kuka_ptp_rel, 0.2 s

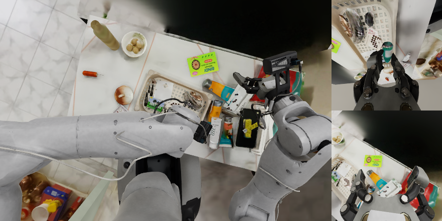R joints -87 -74 113 -118 -57 -25 66, 453 -341 174, 78 23 -58, 27 -96 -1, 121. L joints 3 -92 14 -86 20 -28 -72, 287 -83 89, 0 0 -100, -87 49 0, 19. Camera 359 -63 705, -7 0 -100, -4 -100 0

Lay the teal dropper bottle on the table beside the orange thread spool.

L: PTP_REL {A1 -2.77, A2 9.27, A3 2.25, A4 -6.59, A5 1.06, A6 -1.44, A7 3.34}
L: GRIP(0.0)
